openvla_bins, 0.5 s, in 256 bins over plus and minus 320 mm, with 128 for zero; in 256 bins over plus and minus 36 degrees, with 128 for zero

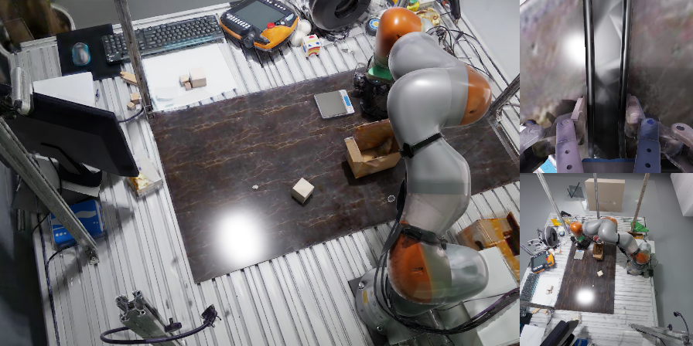R 399 -300 1677, -4 32 95, 96 26 -5, 39. Camera 1349, 7 -44 -89

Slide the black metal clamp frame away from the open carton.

128 127 129 127 129 129 2
